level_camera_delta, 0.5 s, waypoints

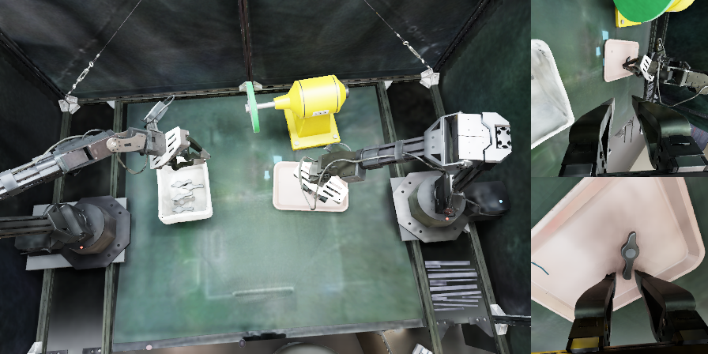R 135 1029 295, 1 100 -1, 82 -2 -57, 24. L -162 826 331, 75 65 10, 64 -76 11, 22. Camera 1044, -1 95 32, 100 1 0

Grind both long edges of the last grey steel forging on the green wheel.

R500501499500500500476 L503502508500498488501
